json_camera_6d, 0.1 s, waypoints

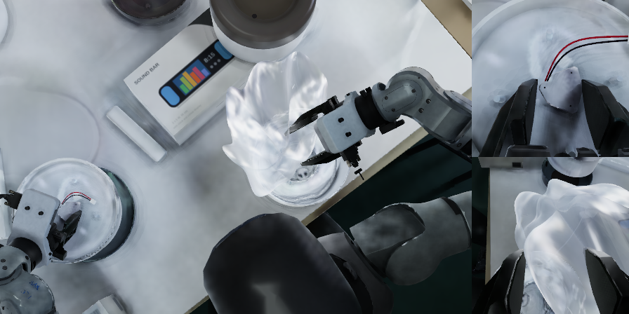R 92 -16 757, -76 40 52, -46 -89 1, 43. L -271 86 834, 25 -45 86, 93 37 -7, 36. Camera 987, 0 -16 -99
{"right": {"position": [0.092, -0.016, 0.757], "rotation": [-0.461, 0.234, -0.856, -0.464, -0.886, 0.008], "gripper": 0.043}, "left": {"position": [-0.271, 0.086, 0.834], "rotation": [0.283, -0.811, -0.512, 0.926, 0.370, -0.073], "gripper": 0.036}}

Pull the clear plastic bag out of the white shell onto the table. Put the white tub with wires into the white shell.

{"right": {"position": [0.093, -0.017, 0.756], "rotation": [-0.462, 0.235, -0.855, -0.463, -0.886, 0.006], "gripper": 0.010}, "left": {"position": [-0.270, 0.084, 0.827], "rotation": [0.287, -0.805, -0.519, 0.924, 0.376, -0.073], "gripper": 0.015}}
